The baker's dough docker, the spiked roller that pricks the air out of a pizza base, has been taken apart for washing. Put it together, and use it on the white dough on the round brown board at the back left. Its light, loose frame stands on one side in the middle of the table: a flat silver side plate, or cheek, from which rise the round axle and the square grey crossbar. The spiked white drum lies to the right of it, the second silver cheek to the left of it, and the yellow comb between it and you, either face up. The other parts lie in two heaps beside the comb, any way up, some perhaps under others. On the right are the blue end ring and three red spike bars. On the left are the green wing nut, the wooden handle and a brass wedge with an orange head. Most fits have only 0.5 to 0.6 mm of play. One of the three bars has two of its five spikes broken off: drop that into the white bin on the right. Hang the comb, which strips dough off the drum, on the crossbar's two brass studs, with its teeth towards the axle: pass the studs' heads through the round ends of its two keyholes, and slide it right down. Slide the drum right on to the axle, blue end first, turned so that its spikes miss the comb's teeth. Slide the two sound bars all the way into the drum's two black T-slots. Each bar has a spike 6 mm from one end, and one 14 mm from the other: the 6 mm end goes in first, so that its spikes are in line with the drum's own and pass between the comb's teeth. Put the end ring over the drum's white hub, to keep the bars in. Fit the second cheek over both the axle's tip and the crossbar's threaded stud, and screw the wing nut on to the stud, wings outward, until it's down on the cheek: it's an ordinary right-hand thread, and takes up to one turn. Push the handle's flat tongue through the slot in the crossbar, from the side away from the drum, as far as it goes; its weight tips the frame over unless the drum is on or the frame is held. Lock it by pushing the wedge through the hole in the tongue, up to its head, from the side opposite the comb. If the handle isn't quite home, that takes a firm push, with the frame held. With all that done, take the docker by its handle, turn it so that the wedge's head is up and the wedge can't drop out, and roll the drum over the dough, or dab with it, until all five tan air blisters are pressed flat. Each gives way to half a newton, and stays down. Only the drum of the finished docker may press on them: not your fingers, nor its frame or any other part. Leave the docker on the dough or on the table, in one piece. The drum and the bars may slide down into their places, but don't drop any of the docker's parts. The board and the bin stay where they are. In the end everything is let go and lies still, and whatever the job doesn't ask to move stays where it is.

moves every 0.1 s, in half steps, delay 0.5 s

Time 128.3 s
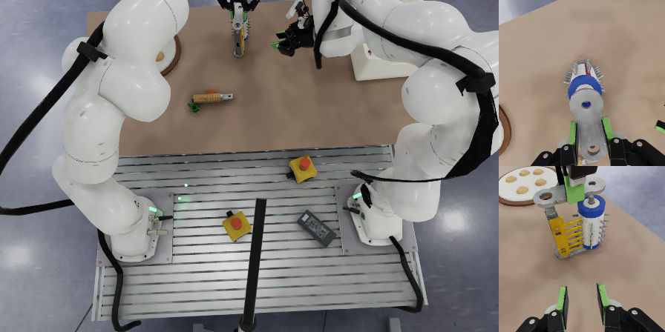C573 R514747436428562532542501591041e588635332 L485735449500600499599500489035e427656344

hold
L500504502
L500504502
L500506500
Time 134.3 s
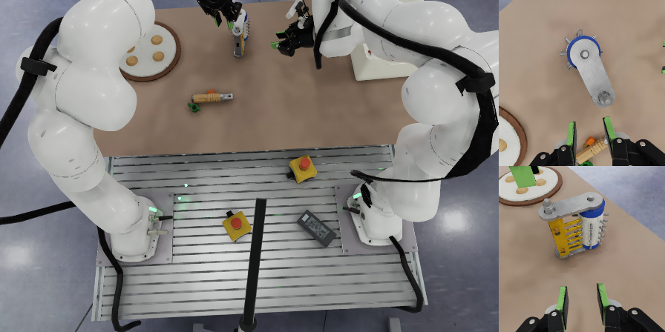C573 R514747436428562532542501591041e588635332 L470732434516599497586484452040e411642330

L455524449501534482500
L459526449501534482500
L461530449501534482500
L461532447501534480500
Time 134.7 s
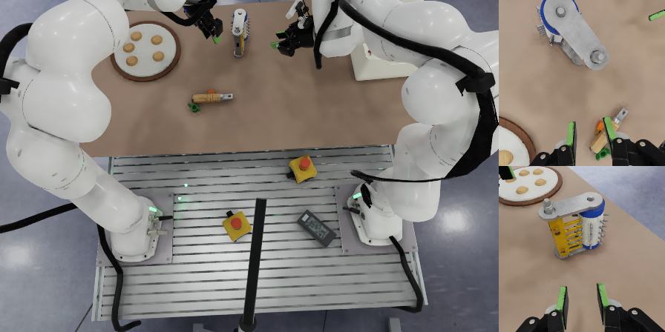C573 R514747436428562532542501591041e588635332 L461736423527596491568474432040e402638322

L465532448501534480500
L467532450501534482500
L475536454501532484500
L481534459501526484500
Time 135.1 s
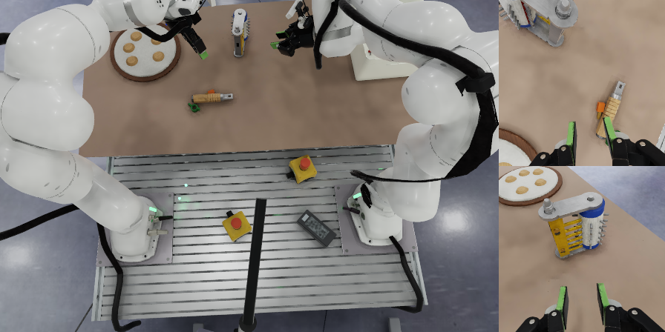C573 R514747436428562532542501591041e588635332 L453742413536592484545468417040e397637317

L486526469501520488500
L495524480501512492500
L505522486500506496500
L509524487
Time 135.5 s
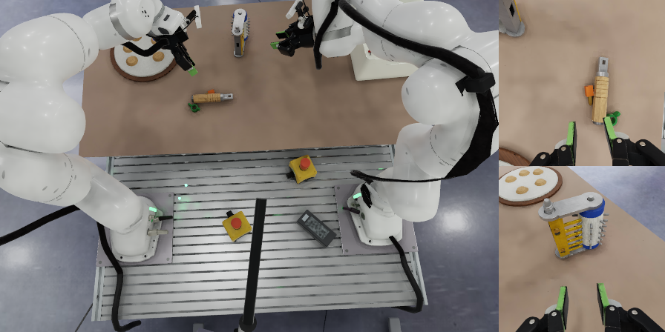C573 R514747436428562532542501591041e588635332 L447748404541588476522465409040e395636316

L507520490500502498500
L505514492
L502514494500502498500
L505514492
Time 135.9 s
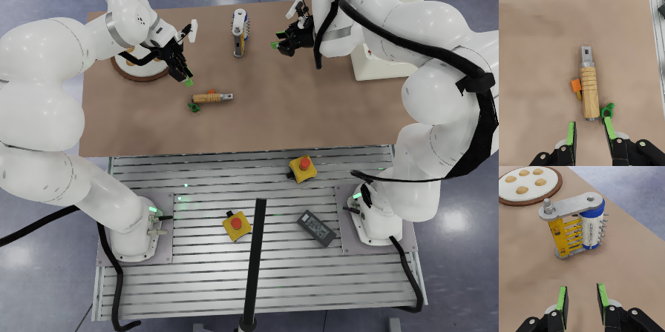C573 R514747436428562532542501591041e588635332 L446753399543585471511463408040e394636316

L507514492502502498500
L504514494
L502508496
hold
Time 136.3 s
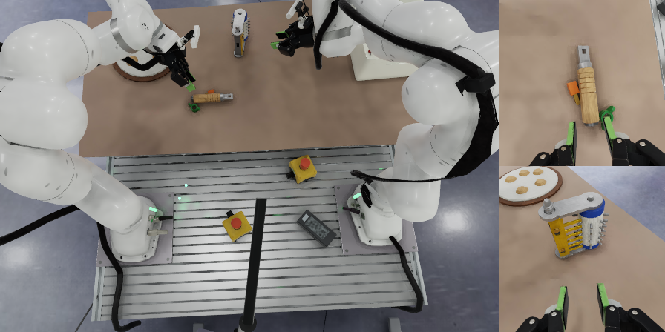C573 R514747436428562532542501591041e588635332 L447756398543585470509463407040e395637317

hold
hold
L506504496514502503500
L510508493527502510500
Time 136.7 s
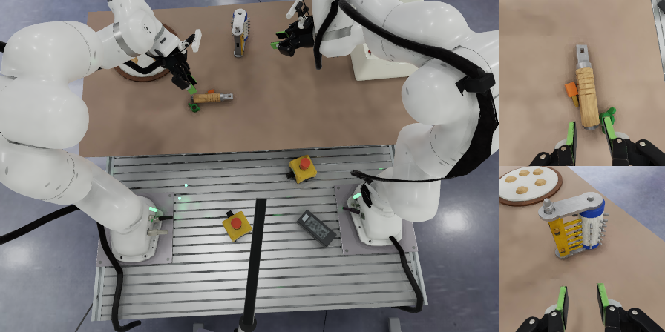C573 R514747436428562532542501591041e588635332 L447758397543585470508464407040e396637317

L515510485535500514500
L511510483535500512500
L509512489535500512500
L509512489535498514500
L513510489535498514500
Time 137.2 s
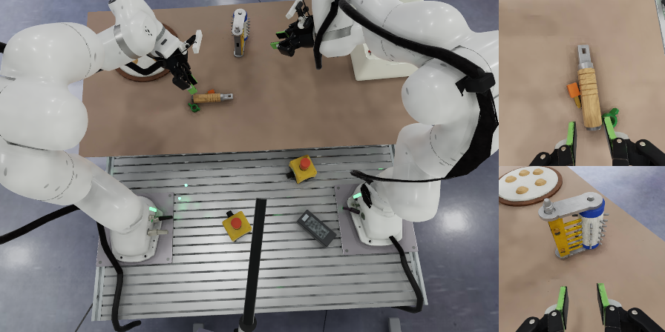C573 R514747436428562532542501591041e588635332 L449759397541589478508473404040e394636314

L511508489533500512500
L509510489533500512500
L509508491535500514500
L511512491533498514500
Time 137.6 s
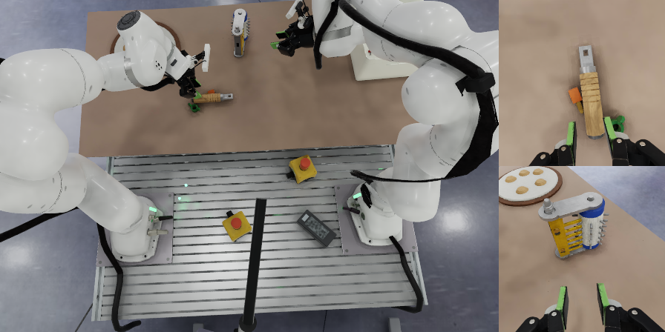C573 R514747436428562532542501591041e588635332 L452761394532595505509502400040e390635303

L506514494529498512500
L502512500516500507500
L502512504506500502500
L501512508
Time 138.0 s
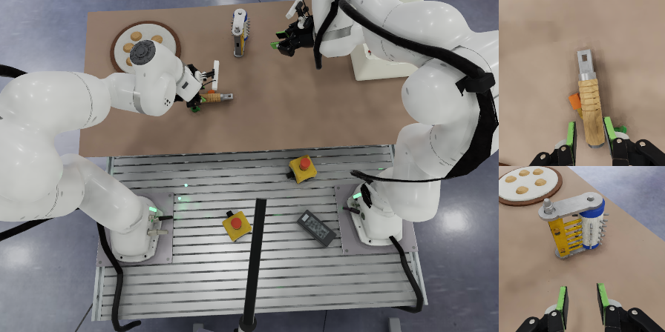C573 R514747436428562532542501591041e588635332 L455762393525594525507524403040e392635298

L503514508
L504514506502500500500
L504510504
L502510504
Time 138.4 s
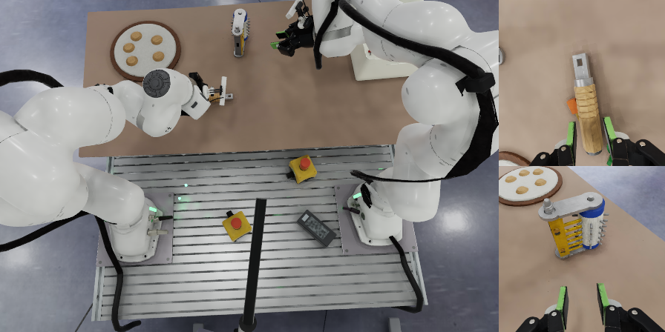C573 R514747436428562532542501591041e588635332 L456765392520591537506537407040e399635296

L500508502
L500504502
L500500502500498500460
L500500500500498500460
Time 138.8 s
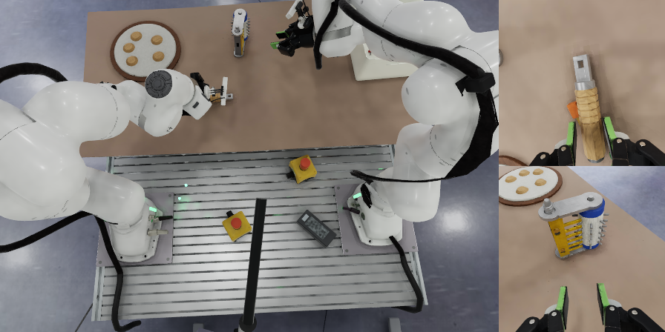C573 R514747436428562532542501591041e588635332 L456767393520590538506538408040e400635299

L500500500500500502464
L500500500500500502471
L498500500500500500471
L498500500500500500471
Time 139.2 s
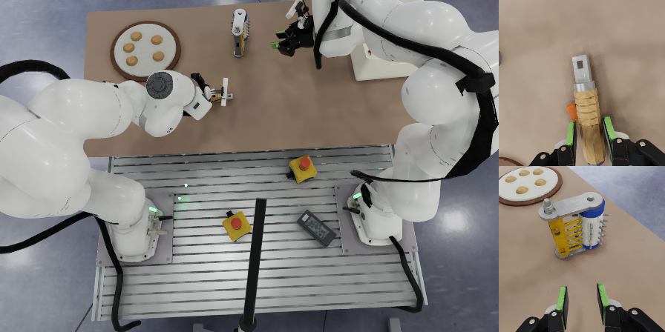C573 R514747436428562532542501591041e588635332 L456768393520590538506538408036e401635300

hold
hold
hold
hold
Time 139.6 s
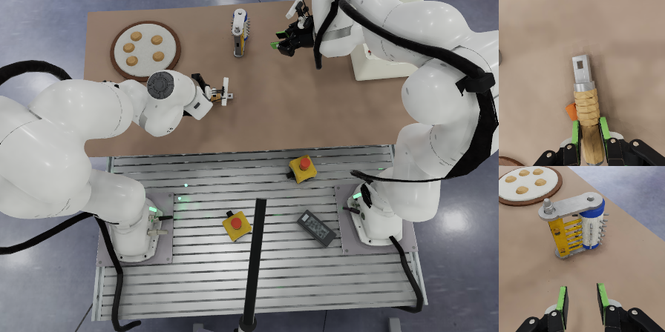C573 R514747436428562532542501591041e588635332 L456768393519590538506538408029e402635300

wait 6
L502470500496498498490
L504440500494494494490
L510440503485486485490
L512470501477482478490
L515494509475482476490
L519490511477482478490
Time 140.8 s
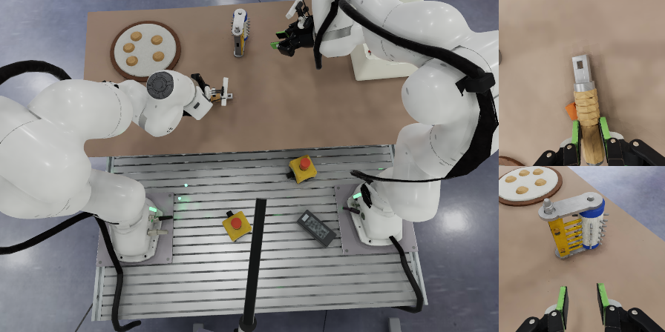C573 R514747436428562532542501591041e588635332 L456767394519591538507537407029e399635298

L522488505477482478490
L522490507477480478490
L521496509477480476490
L521496509477480476490
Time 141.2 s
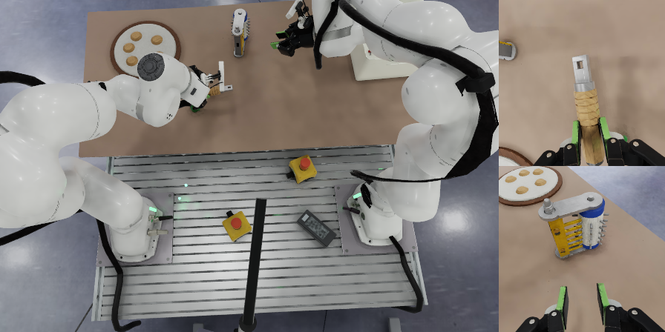C573 R514747436428562532542501591041e588635332 L458758394527592529522523405029e391635295

L519496509477480476490
L519498509477482478490
L521498509477482478490
L521498511477480476490
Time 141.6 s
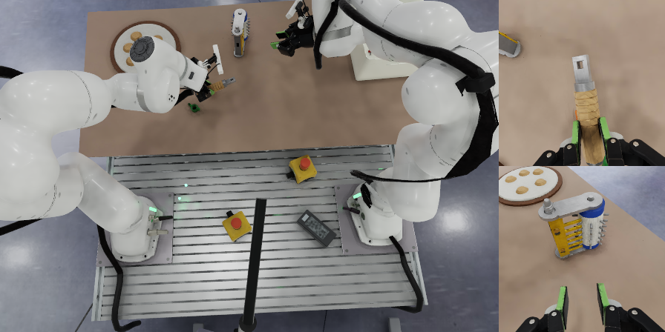C573 R514747436428562532542501591041e588635332 L462756395537591519539503408029e389635300

L521500511477480476490
L519500511477480476490
L521500513477480478490
L521500513479480479490
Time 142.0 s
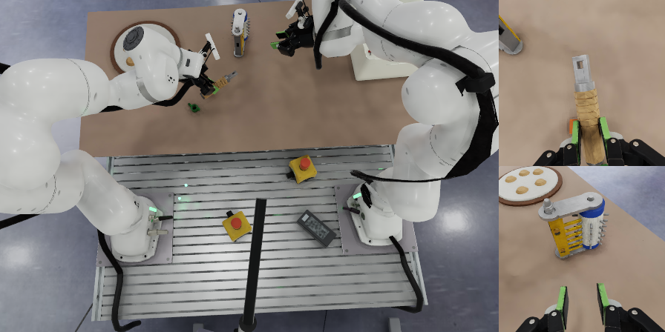C573 R514747436428562532542501591041e588635332 L466756397551586509552478417029e389635306

L519502513479480479490
L519502515477480478490
L519500515477480478490
L519500517479480479490
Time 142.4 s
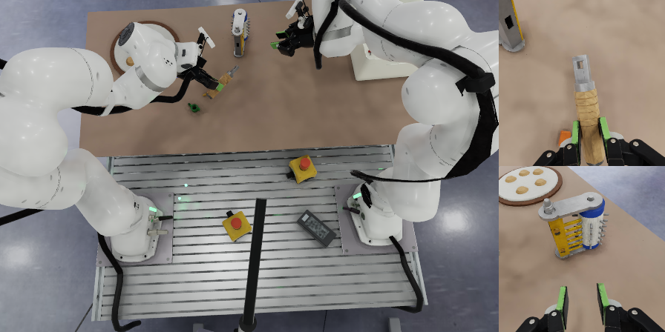C573 R514747436428562532542501591041e588635332 L469755399563578504558456431029e392635310

L517502515479478477490
L515502517477478476490
L513502519477478478490
L515500519477480478490
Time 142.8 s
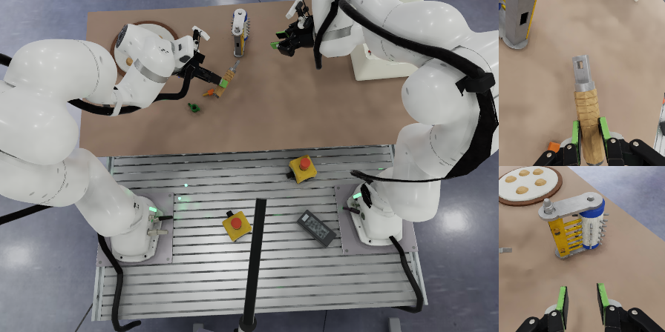C573 R514747436428562532542501591041e588635332 L473755401572569502559439447029e394636314

L515500519479480479490
L513500521479480479490
L510500525479480481490
L510498525481480481490
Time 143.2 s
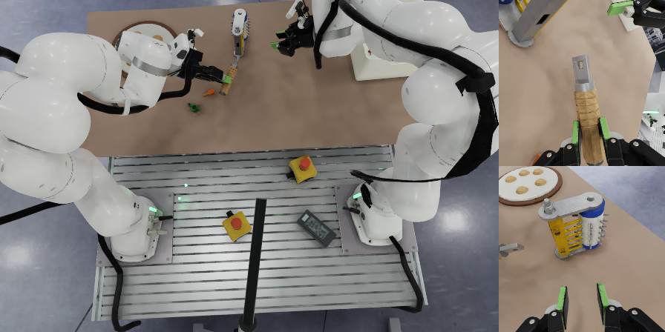C573 R514747436428562532542501591041e588635332 L476756403582557503555423467029e398637319

L505500518489488489490
L503502514496496496490
L501500516
L501502518
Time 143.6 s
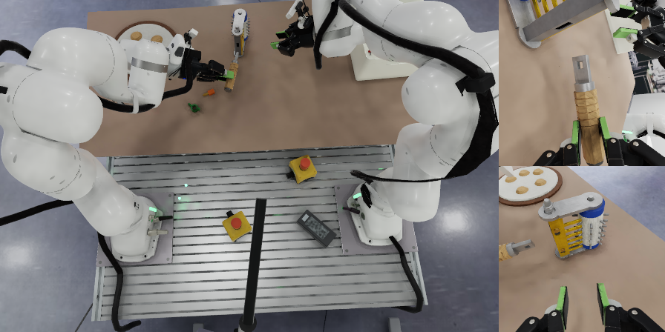C573 R514747436428562532542501591041e588635332 L479755407590543508544411490029e402639323

L501502518498498500490
L501500518
L501502516
L499504508
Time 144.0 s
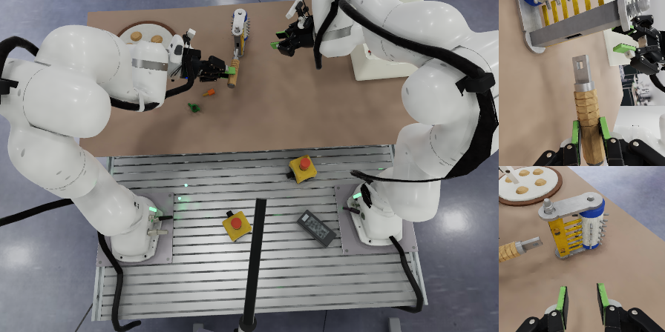C573 R514747436428562532542501591041e588635332 L480755410591540510541409494029e404640326

L500502504
hold
hold
hold
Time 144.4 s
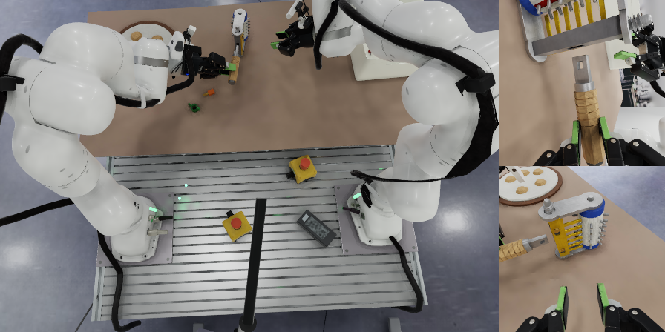C573 R514747436428562532542501591041e588635332 L480755413591540510541409495029e406640327

L500500504498498498490
L500500506
L500504506
L500504506
L500502506
L500502506
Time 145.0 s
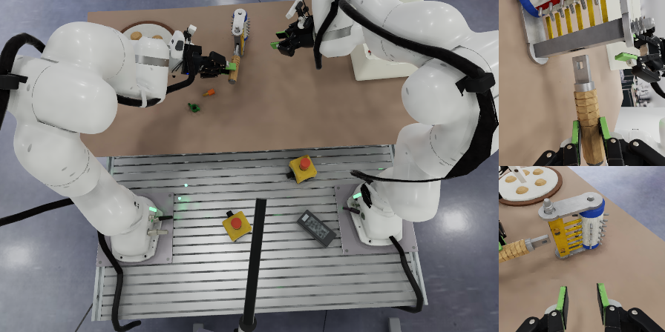C573 R514747436428562532542501591041e588635332 L480755413591540510541409496029e406641328

L500502504
L502502504
hold
L500500504
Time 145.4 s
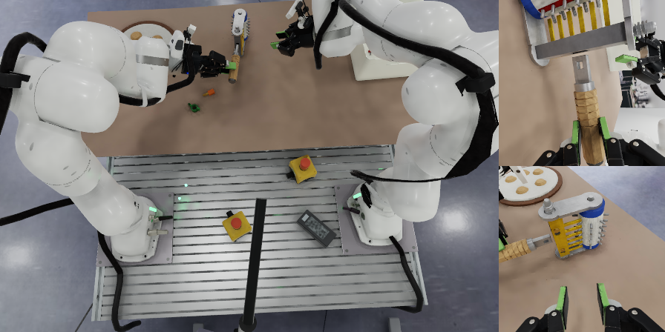C573 R514747436428562532542501591041e588635332 L480755414591540511540409496029e407641328

L500502504
L502500504
L502502504
L502504502
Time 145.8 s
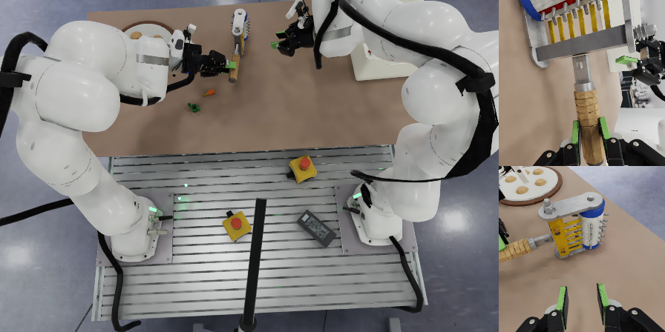C573 R514747436428562532542501591041e588635332 L480755414591540511540409496029e407641329

L500504502
L500500504
L500498504
hold
L500500502
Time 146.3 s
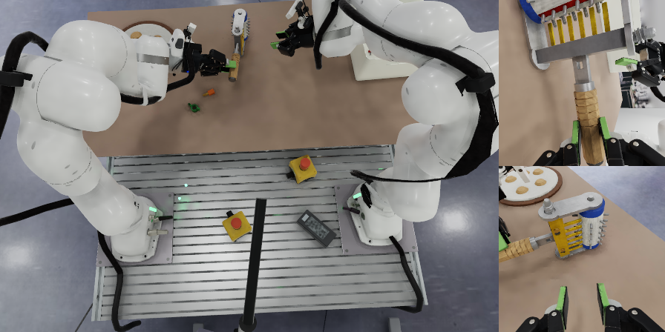C573 R514747436428562532542501591041e588635332 L480756415591540511540409496029e407641329

L500500504
L500500506
L502500506
hold
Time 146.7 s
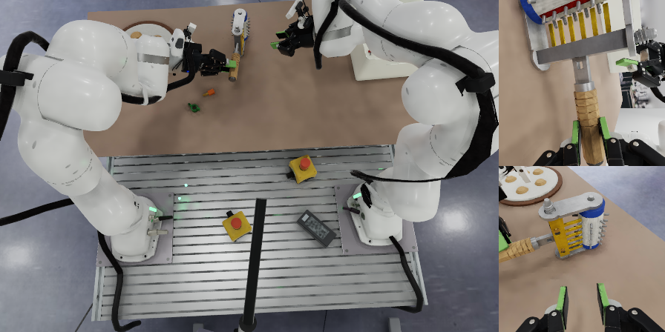C573 R514747436428562532542501591041e588635332 L480756415591540511540409496029e408641329

hold
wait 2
L501500508
L503500518
L502500524
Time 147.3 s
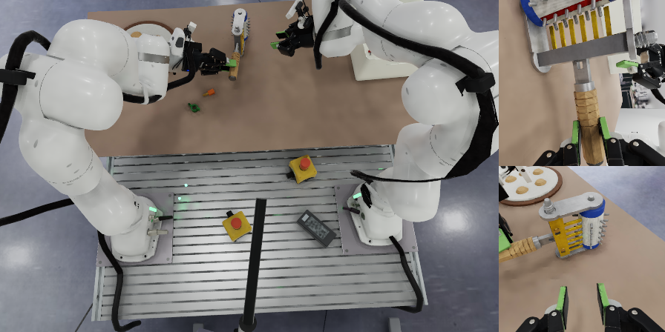C573 R514747436428562532542501591041e588635332 L480756416591540511540408496029e408642330

L501500520
L501500512
L501500512
L501500514
L501500512
L499500508
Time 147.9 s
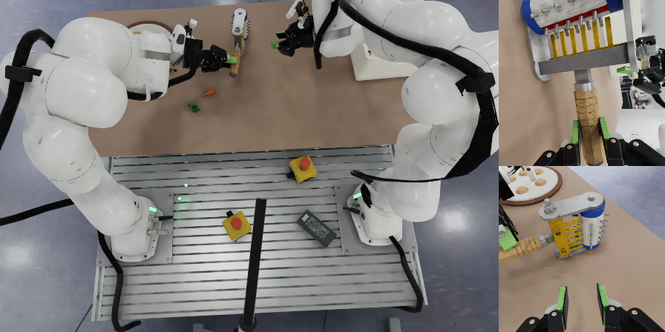C573 R514747436428562532542501591041e588635332 L481756420591540511540408496029e410643332

L499500508
L500500506
hold
hold
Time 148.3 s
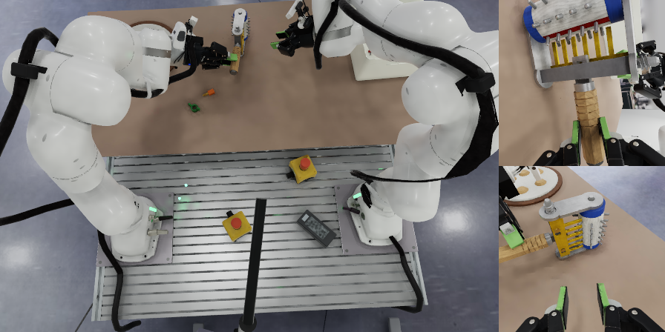C573 R514747436428562532542501591041e588635332 L481756422591540511540408496029e411644333

hold
hold
hold
hold
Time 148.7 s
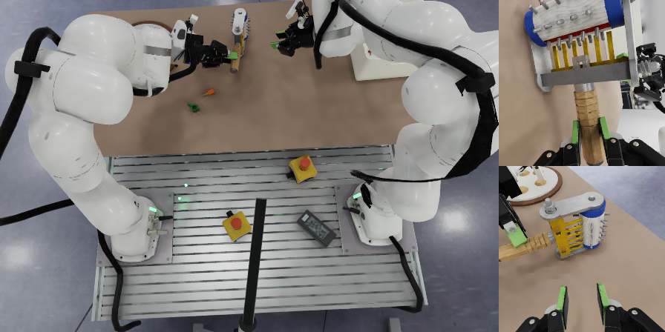C573 R514747436428562532542501591041e588635332 L481756423591540511540408496029e411644334

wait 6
L500500500500500498514
L500500500500500498511
L500500500500500498511
hold
hold
hold
hold
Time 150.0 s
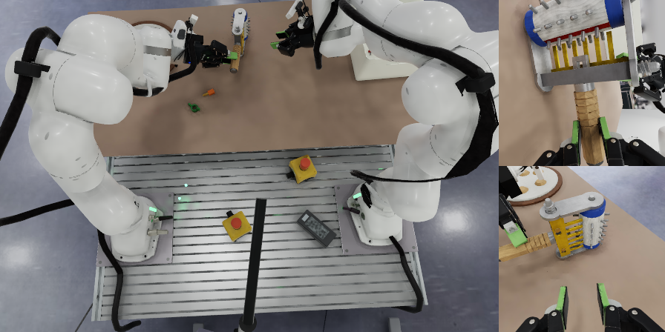C573 R514747436428562532542501591041e588635332 L481755423591539510540408496036e411644334

hold
hold
hold
hold
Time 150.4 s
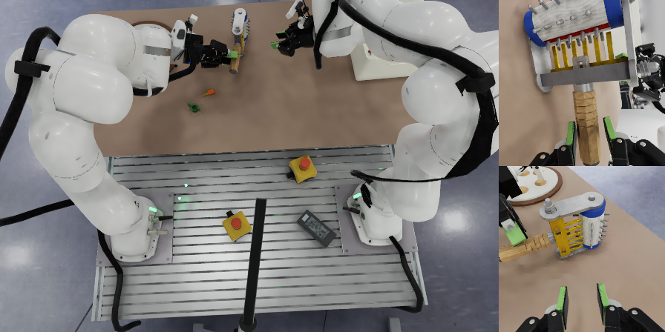C573 R514747436428562532542501591041e588635332 L481756423592539511539408496040e411644334

L474490496496500502500
L450480493492500501500
L451476489480504505500
L473484486467506508500
L495498492463508512500
L494498496465506512500
L490498493465504514500
L488496493467502514500
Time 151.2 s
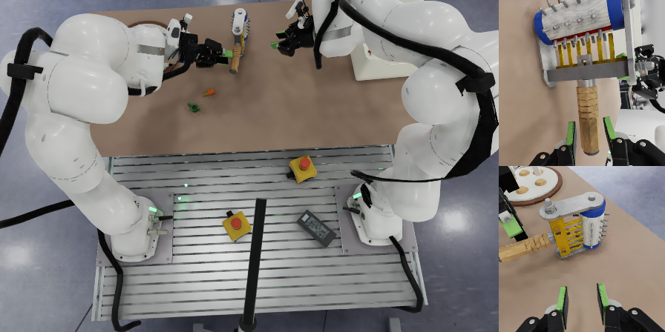C573 R514747436428562532542501591041e588635332 L474753422591540508540408503040e409643333

L493496491467502516500
L493498491467502518500
L492498493469500520488
L492496493471500520488
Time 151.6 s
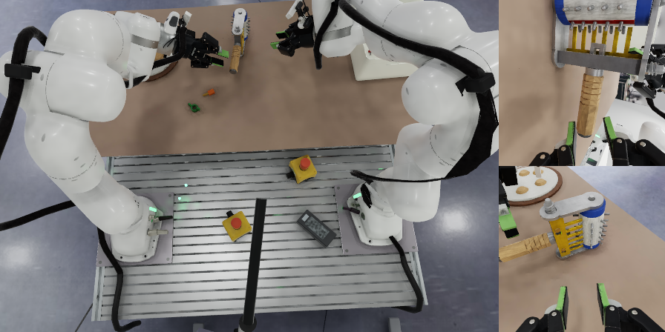C573 R514747436428562532542501591041e588635332 L473752420587548492549417527040e408643334

L493498491472498522492
L495496492472498524500
L495496492474496524500
L495498492474496524500
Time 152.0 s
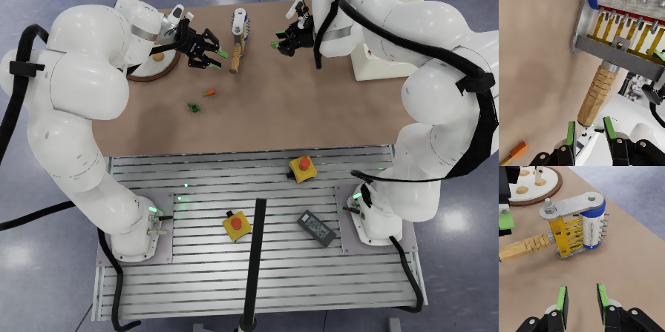C573 R514747436428562532542501591041e588635332 L472752418582554481557430543036e409644335

L492500493476494527500
L494498494476494529500
L494496494478492531500
L492496493478492533500
